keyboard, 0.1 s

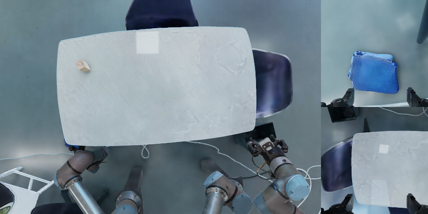R 459 1121 -130, -5 88 47, -99 1 -12, 87. L -656 2147 -331, -36 92 15, 84 39 -37, 88. Camera 2284, 2 100 0, 100 -2 0

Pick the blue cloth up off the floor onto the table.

-
